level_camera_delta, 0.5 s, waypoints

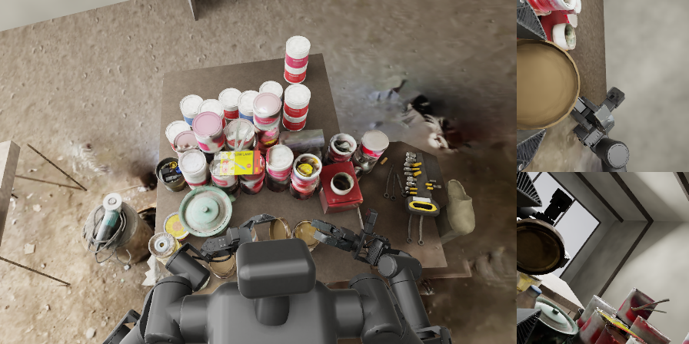R 145 1154 344, -94 -15 31, 5 81 58, 108. L 57 1151 318, 95 15 26, 26 2 -97, 98. Camera 1443, -2 90 43, 100 2 0

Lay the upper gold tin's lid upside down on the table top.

R519539494526495438501 L498575460488509561487
